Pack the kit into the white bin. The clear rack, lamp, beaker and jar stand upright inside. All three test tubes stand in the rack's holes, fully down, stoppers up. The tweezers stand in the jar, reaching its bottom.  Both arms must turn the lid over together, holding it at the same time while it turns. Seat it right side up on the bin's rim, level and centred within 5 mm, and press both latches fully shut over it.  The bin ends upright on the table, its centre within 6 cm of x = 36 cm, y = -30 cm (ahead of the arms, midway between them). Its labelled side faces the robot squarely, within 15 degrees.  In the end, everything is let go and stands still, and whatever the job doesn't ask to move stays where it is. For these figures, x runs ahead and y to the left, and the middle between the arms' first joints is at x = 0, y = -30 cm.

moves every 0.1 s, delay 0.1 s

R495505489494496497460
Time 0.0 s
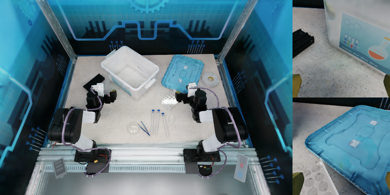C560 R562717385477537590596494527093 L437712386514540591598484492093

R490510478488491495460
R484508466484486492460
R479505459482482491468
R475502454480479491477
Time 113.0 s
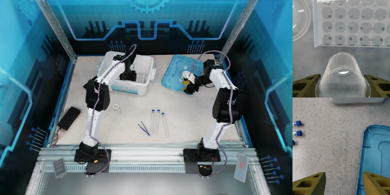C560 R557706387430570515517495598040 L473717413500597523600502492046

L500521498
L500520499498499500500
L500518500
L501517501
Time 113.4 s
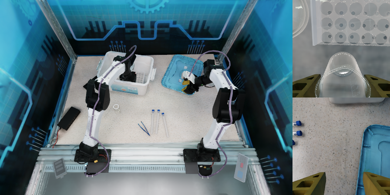C560 R557706387430570515517495598040 L472719412499598522600503492046

L501518501
L501518500
L501519500
L500520499498499500500
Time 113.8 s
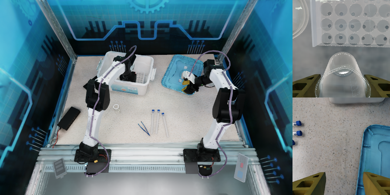C560 R557706387430570515517495598040 L472719412499597522600503492046

L500519499
L500518498497499500500
L500518498497499500516
L500517498498499500516
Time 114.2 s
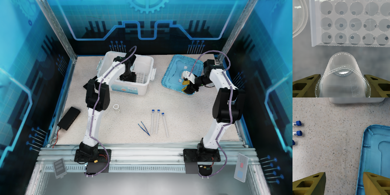C560 R557706387430570515517495598040 L472720412499598522600503492049

L500517499498499500510
L501517498
L501517499
L501516499
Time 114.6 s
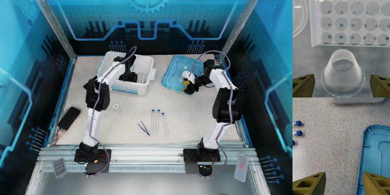C560 R557706387430570515517495598040 L472721412499598522600503492062

L501512499
L501506500
hold
L501498501
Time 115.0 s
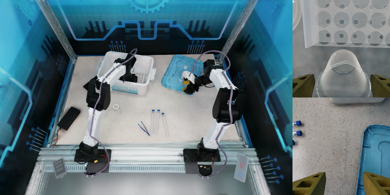C560 R557706387430570515517495598040 L472724412499598520600503492062

hold
hold
hold
L496484490495499502500
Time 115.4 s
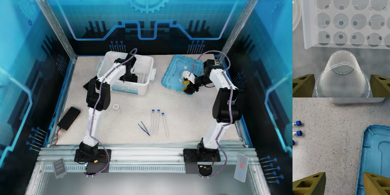C560 R557706387430570515517495598040 L472724412499598520600503492062

L493470480491498503500
L495451483494495501500
L497440486497492499500
L500433484501487495500
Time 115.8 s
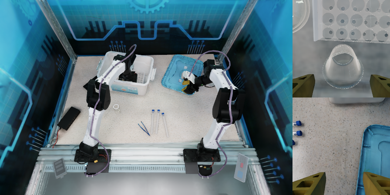C560 R557706387430570515517495598040 L472716411499598519600502495062

L502427480504483493500
L506428466504479491495
L506436469505484492495
L510429463507483490494
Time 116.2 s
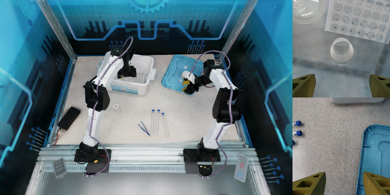C560 R557706387430570515517495598040 L472702409501598521599497512059

L511444456503484492494
L511459449498483493494
L511468446495484493494
L506475458496488495494
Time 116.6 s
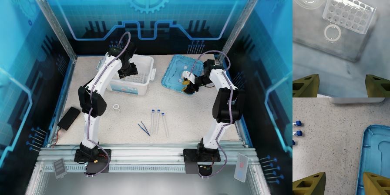C560 R557706387430570515517495598040 L476688399505597525596488527050

L506478458496488495494
L508479455497488495494
L511480449496487494500
L515480447497487493500
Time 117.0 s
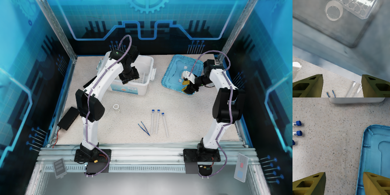C560 R557706387430570515517495598040 L478686389506598520591486539041

L516482448497487492500
L515487449497486491500
L515492452497487491500
L517495455497488491500
